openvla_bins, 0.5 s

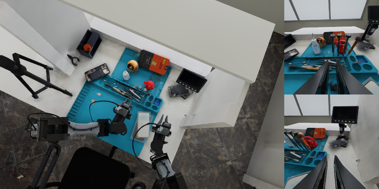R 120 124 985, 28 -89 37, 96 28 -4, 19. L -73 36 1015, 42 -83 37, 90 42 -8, 20. Camera 1098, 0 -20 -98

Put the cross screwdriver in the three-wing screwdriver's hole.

128 128 128 128 128 128 48 127 128 128 128 128 128 47
